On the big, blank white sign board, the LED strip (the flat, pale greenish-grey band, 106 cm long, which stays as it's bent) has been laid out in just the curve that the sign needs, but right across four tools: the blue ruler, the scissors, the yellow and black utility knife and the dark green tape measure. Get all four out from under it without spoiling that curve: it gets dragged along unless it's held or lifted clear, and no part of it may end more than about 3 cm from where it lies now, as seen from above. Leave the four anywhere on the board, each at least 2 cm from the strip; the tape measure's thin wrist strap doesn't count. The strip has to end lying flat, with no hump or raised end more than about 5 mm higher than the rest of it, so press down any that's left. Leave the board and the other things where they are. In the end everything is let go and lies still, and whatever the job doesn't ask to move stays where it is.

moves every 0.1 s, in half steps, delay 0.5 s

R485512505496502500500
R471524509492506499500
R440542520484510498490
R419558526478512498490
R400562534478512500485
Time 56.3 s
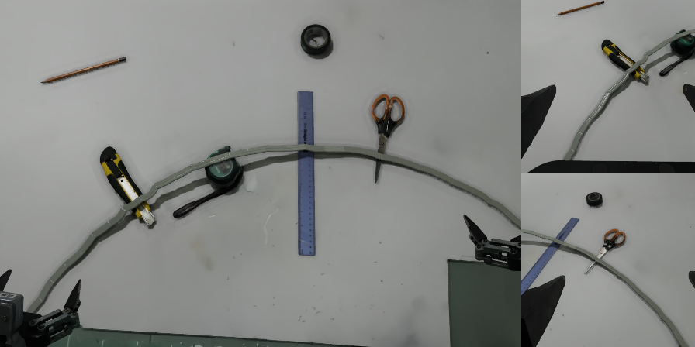C573 R584742309470557577593498537102e622654175 L423744284513559579599497485102e428658144

R398568536476514498490
R398570536476516498486
R396570536476516498490
R400574534474514497486e447578609
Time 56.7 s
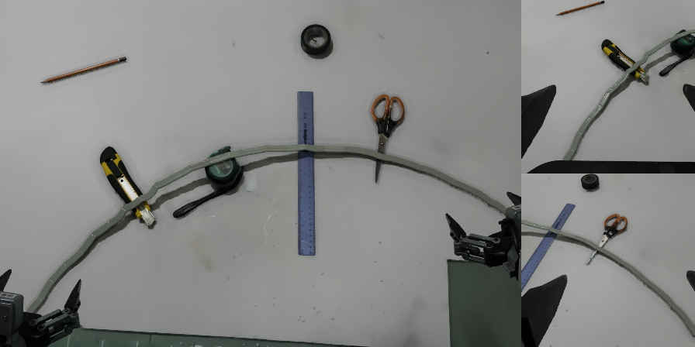C573 R577750311476565572595499532096e618662178 L423744284513559579599497485102e428658144

R400574536474514497490e491554648
R408574537473512493485
R404576532471514493489
R406566535474514495487
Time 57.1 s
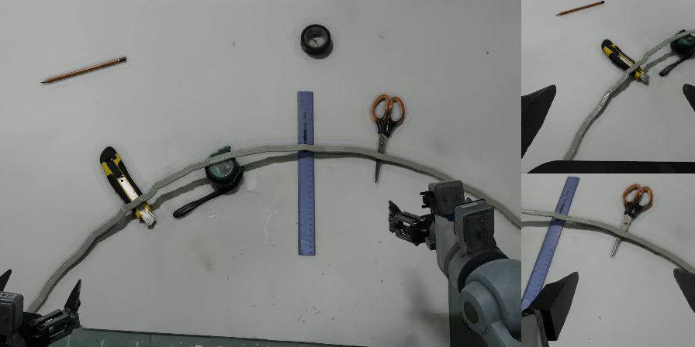C573 R558765317486578561598502520080e604683191 L423744284513559579599497485102e428658144

R408560533476512496492
R437542524484508494493e435510582
R458524518490506497500
R485514509494502497500
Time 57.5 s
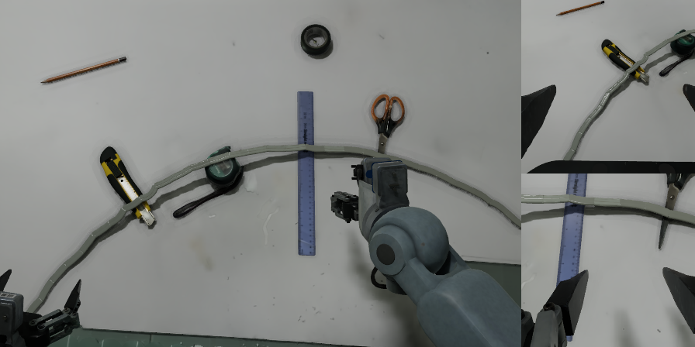C573 R538781323494589544600503507063e594696216 L423744284513559579599497485102e428658144

R494504503e496498516
R504502500
R504500502
hold
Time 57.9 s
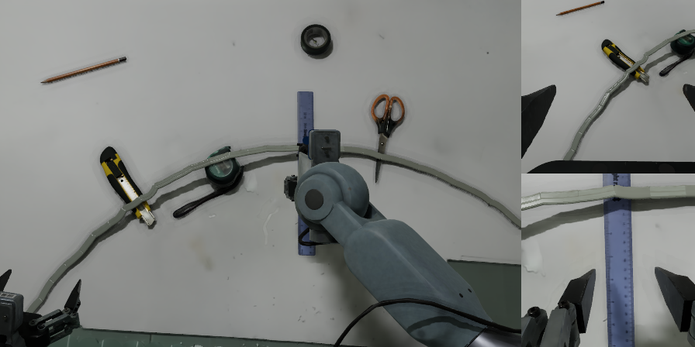C573 R521790328499595532600501499052e579701235 L423744284513559579599497485102e428658144

hold
R506518503
R510536505
R512538501
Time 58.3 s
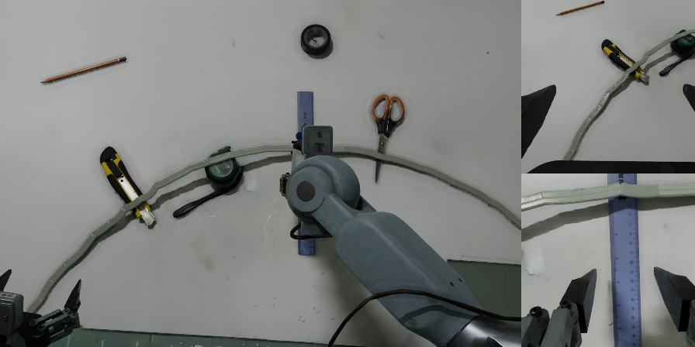C573 R520791328500595530600501499051e577701239 L423744284513559579599497485102e428658144

R506532499e523490534
R502516498e523490532
R508504503
hold
hold
